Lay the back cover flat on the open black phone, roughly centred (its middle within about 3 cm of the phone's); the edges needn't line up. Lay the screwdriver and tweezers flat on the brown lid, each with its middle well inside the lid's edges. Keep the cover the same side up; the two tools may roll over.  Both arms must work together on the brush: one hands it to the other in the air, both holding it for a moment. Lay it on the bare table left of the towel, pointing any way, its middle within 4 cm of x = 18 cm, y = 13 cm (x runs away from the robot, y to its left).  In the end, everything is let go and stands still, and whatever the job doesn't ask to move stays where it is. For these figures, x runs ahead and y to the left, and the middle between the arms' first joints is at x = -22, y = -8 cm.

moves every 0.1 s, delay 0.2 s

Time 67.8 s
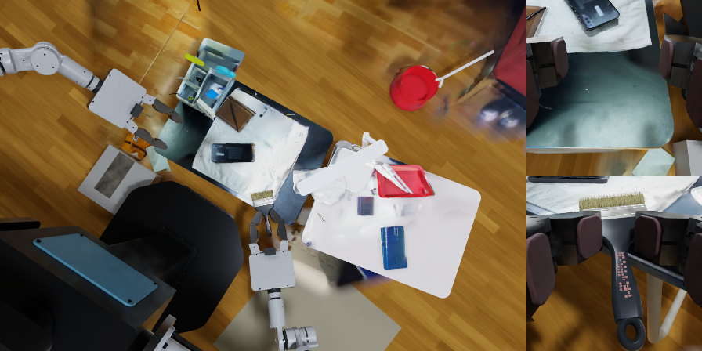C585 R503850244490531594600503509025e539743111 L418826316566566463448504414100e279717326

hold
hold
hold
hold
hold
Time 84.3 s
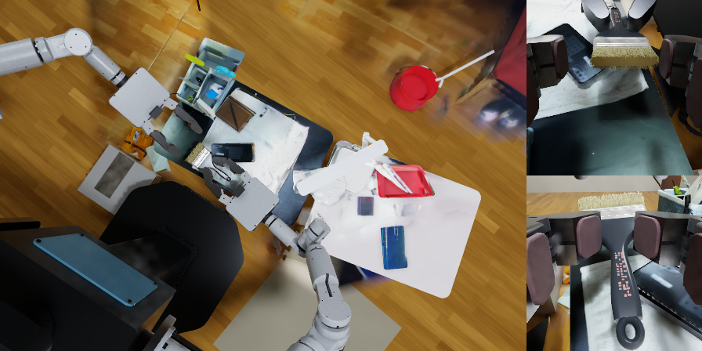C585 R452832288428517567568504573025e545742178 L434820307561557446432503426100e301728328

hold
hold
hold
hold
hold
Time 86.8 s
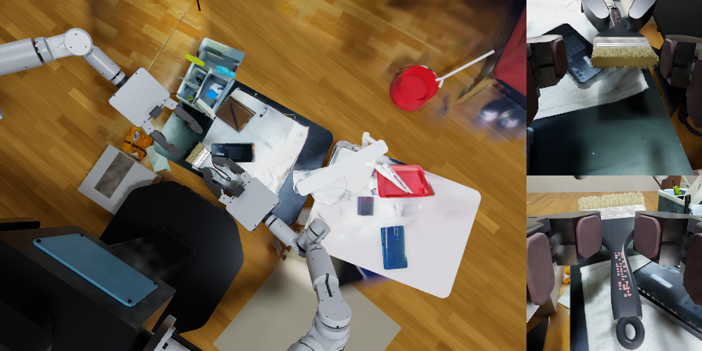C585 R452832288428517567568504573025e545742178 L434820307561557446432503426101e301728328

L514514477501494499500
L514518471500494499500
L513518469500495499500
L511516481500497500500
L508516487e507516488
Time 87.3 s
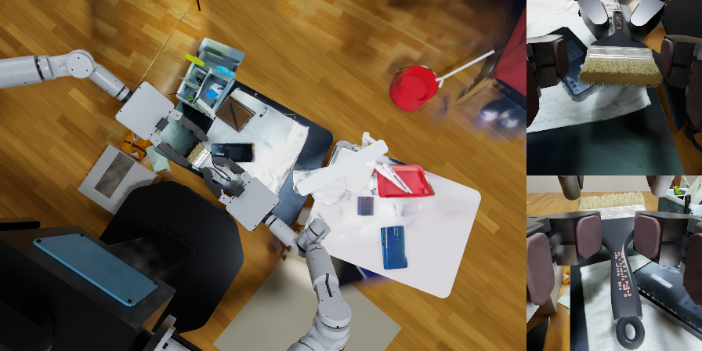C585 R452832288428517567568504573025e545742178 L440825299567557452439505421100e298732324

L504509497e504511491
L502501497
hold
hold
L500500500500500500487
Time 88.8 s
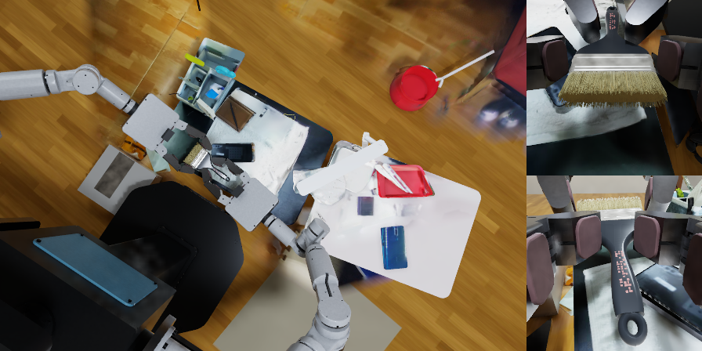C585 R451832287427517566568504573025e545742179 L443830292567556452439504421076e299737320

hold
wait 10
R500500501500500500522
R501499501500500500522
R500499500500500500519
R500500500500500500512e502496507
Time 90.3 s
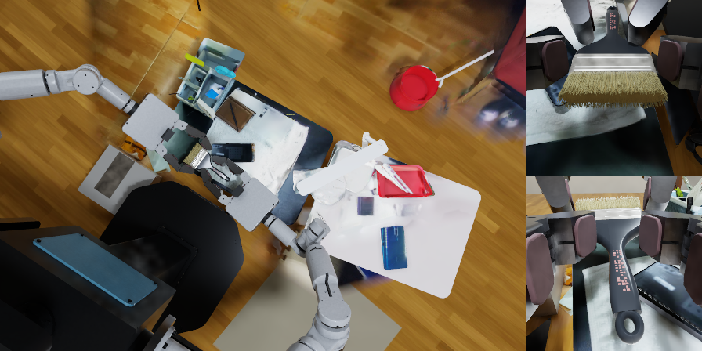C585 R452832287427517567568504573044e546741178 L443830292567556452439504421076e299737320

R512494489497502498508e527482492
R523490477494504495500
R542490471492508494500 L491505508500493498500
R552493466491510493500 L482509515499486497500
R556499464491511493500 L473514517497482497500
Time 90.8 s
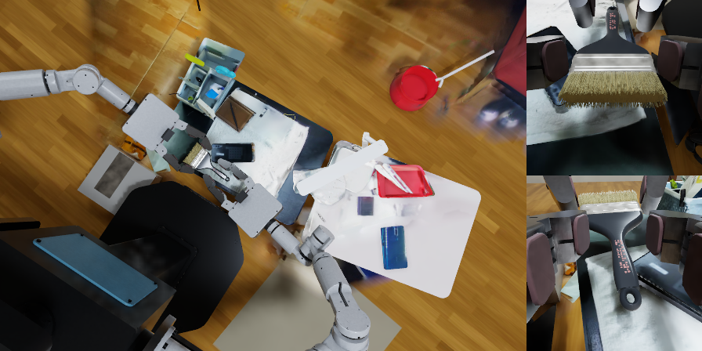C585 R458830281431525568571504570063e557733171 L443830294569556454441505419076e297737318

R556501465490511493500 L471514519497481496500
R556503465490511493500 L470516518497480496500
R556502467491511493500 L472515517497480496500e465510448
R555504468493507496505 L474514511497481498500
R556503468495504498500 L476512510498480498500
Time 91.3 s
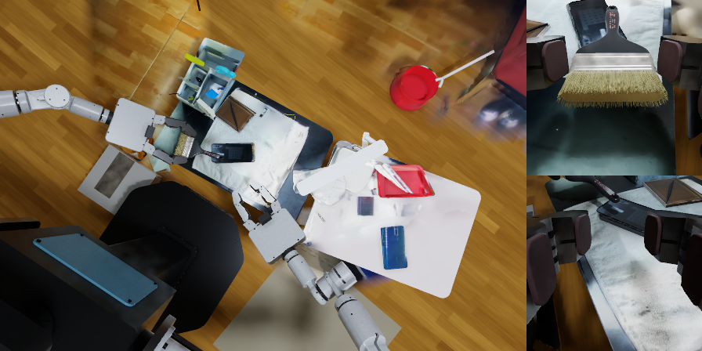C585 R487830264450545574584503555062e575716145 L430837306584550478472505404076e275738301

R557503471496502498500 L479509505499480499500
R558503471496502498500 L481509503499479499500
R559504474497502498500 L482508497499480499500e488505440
R559506474497503499500 L481510497498480500500
R560510476496501498512 L484507498499480499500
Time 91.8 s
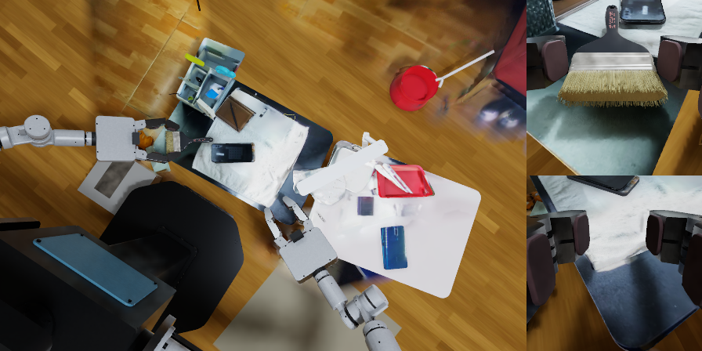C585 R516831249457553573587503550064e581701133 L419842311588547510509505401076e263741273

R560513479496500498510 L484507499500479499500e516509411
R560516484497498498520 L487509499499482500500
R558521485496497498516 L491510500498486499500
R548519490497497498515 L497511499499490499500e542506434
R536514492498497498510 L498513500499492500500e545505445
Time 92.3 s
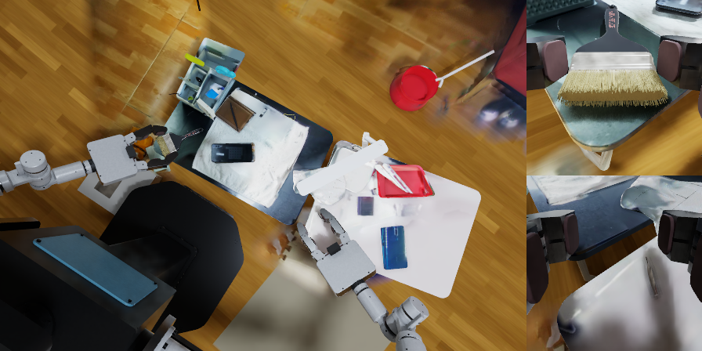C585 R548838237458559569586503551089e582697134 L412846311580546539542503409076e268744237

R517508496 L500508500500496500500
R503502500 L500502501
Le496500504
Le494500506
L500500500500500500521
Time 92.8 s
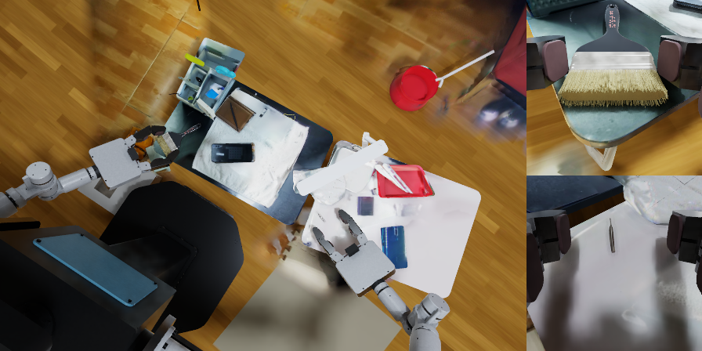C585 R562842235458562566584501554101e582700141 L411848312576545547550504414076e282746217

L500500500500500500521
Re502497509 L500500500500500500514
Re502496510 L500500500500500500508
L496489498501502498500
L493478496502504497500
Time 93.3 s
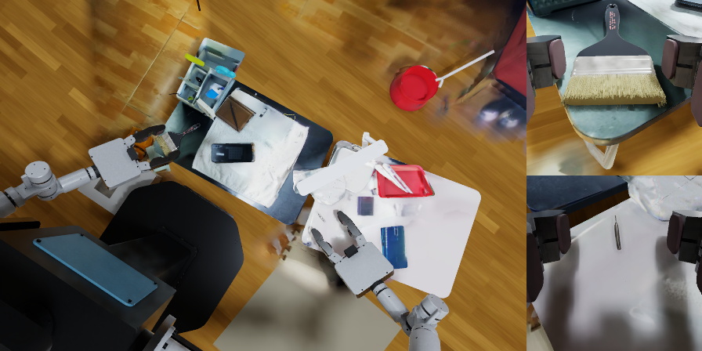C585 R561843233457562565585502553101e583700142 L411849312576545547551504414101e281745218

L477475497502506496500e492489490
L467473495503509494500
L470480496503507495500
L475487499502504496500
L487494500
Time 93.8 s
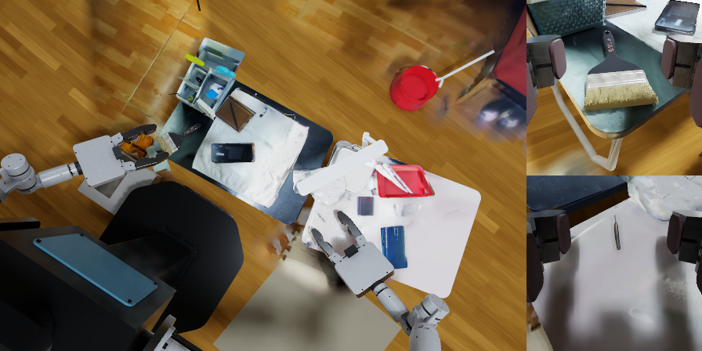C585 R561843233457562565585502553101e583699143 L403837310584537539541504409101e279742215

Re501498506 L496500502
Re501498505
hold
hold
hold
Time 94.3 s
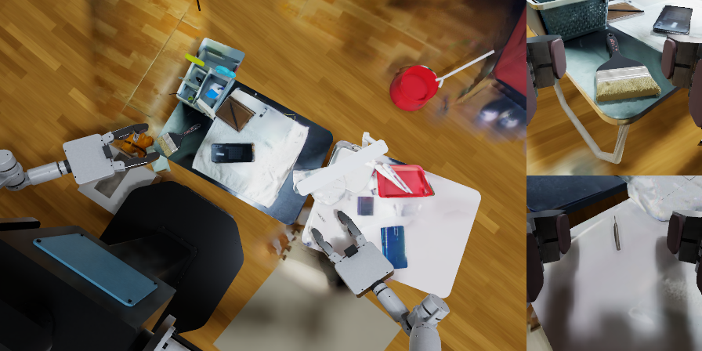C585 R561843233457562565585502553101e583699145 L397835309586534537539504408101e278741215

hold
hold
hold
hold
hold
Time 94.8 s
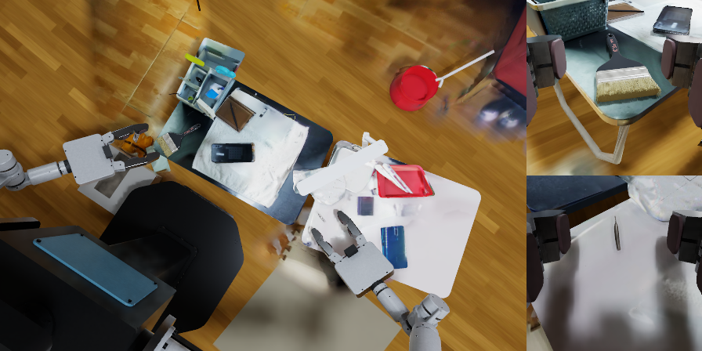C585 R561843233457562565585502553101e583699145 L397835309586534537539504408101e278741215

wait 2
R495503511500500501460
R490506523500500501460
R487508526500499500460
R488509525500499500460
R492512514
R496514504500500500493
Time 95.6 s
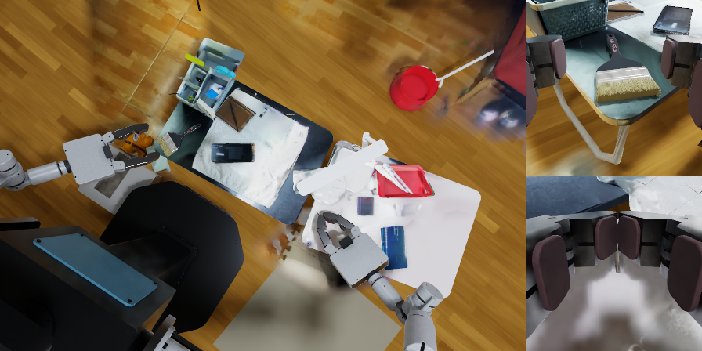C585 R556845242456562565584503555018e582701151 L397835309586534537538504408101e278741215

R499509500500500500490
R500503499
hold
R500500500500500500506
hold
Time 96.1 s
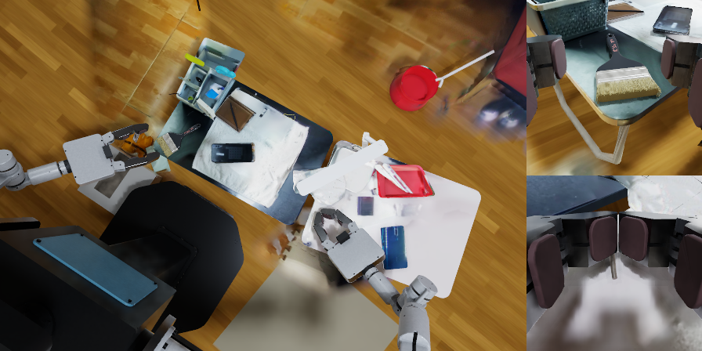C585 R555849244456562565584503554012e580705155 L397835309586534537538504408101e278741215

hold
hold
hold
hold
hold
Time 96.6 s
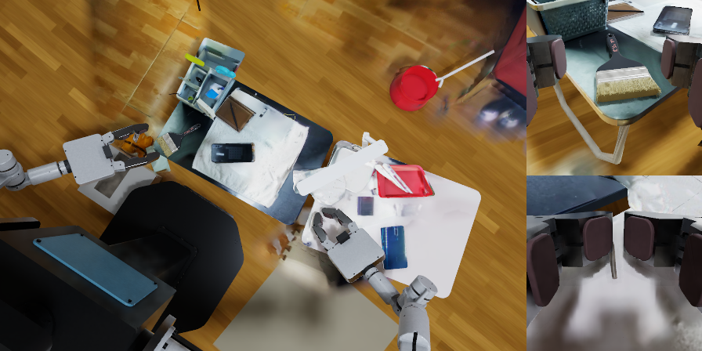C585 R555849244456562565584503554011e580706155 L397835309586534537538504408101e278741215

R500500501500500500506
hold
hold
hold
hold
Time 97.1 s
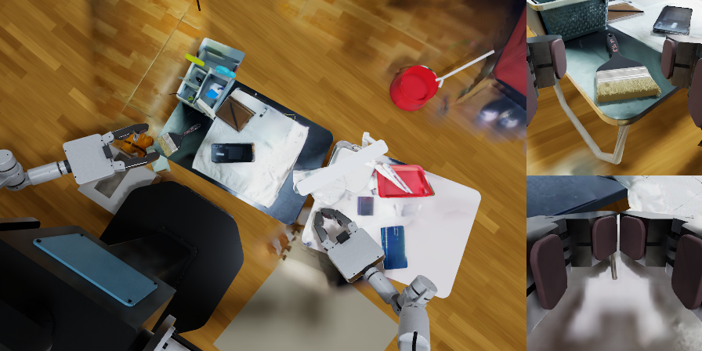C585 R555849244456562565584503554012e580706155 L397835309586534537538504408101e278741215

hold
hold
hold
hold
R501500500
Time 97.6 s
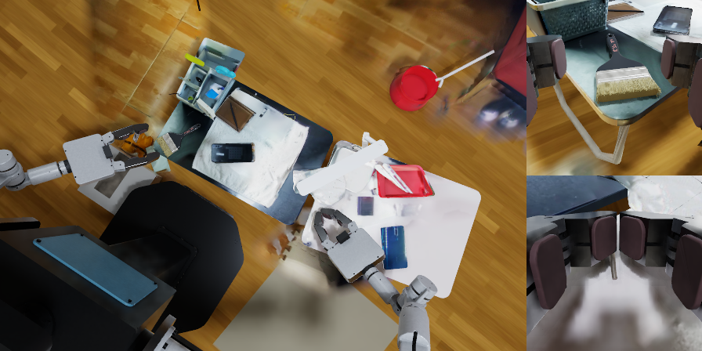C585 R555849244456562565584503554012e580706155 L397835309586534537538504408101e278741215

R502501500
hold
R501501500
R502501501
hold
R500501500
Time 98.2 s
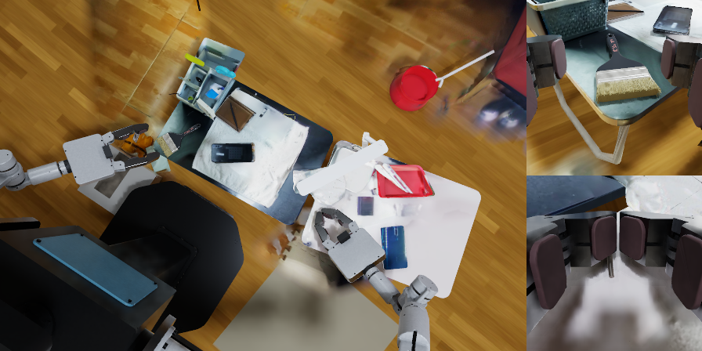C585 R556850244456562565584503555013e580706155 L397835309586534537538504408101e278741215

R500500500
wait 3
R501502499
R501503498
R502503497
R503501497
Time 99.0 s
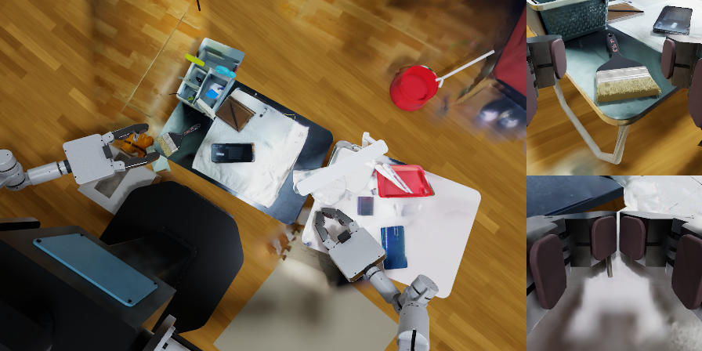C585 R556850245456562565584503554013e580707155 L397835309586534537538504408101e278741215

R506501493
R508501489
R510501488500503500500
R510501488500506500500
R509501488500510500500
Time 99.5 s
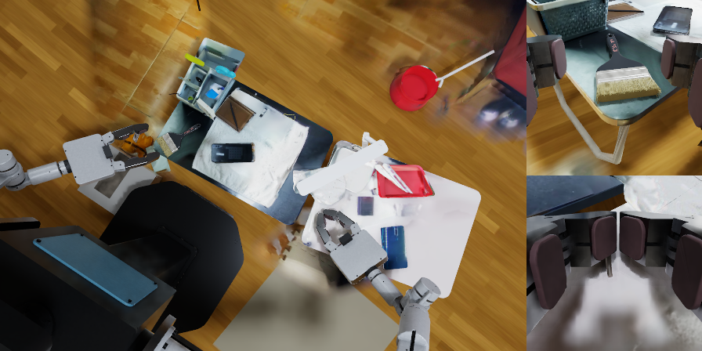C585 R558850242456561566584503554012e579708154 L397835309586534537538504408101e278741215

R509500488500513500500
R509500487500514500500
R508500487500514500500
R505499488500514500500
R505501486499514500500
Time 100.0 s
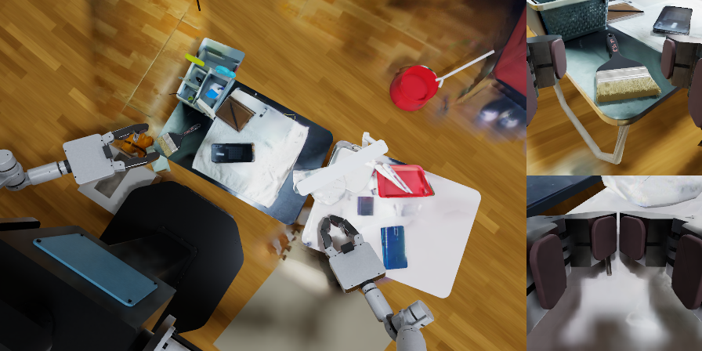C585 R563850238471561574594502535012e580705140 L397835309586534537538504408101e278741215

R504501485499514501500
R505501485500515501500e491501467
R504501485500515501500e490503469
R502503483499514500500
R500502484499514500500
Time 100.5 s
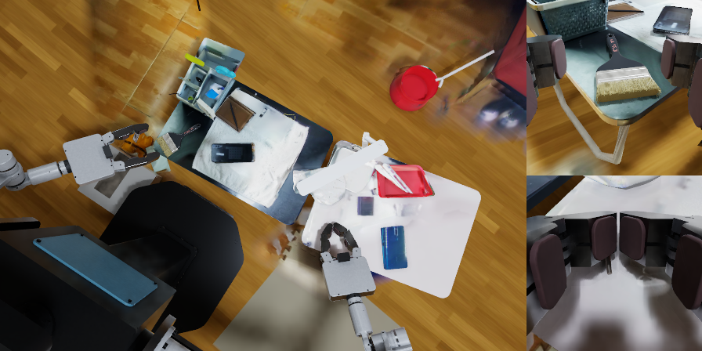C585 R567850231491561579600503509012e578704124 L397835309586534537538504408101e278741215

R501501486500514501500
R499503483500514501500
R498503483499514501500
R496503484499514501500
R496502485500514501500
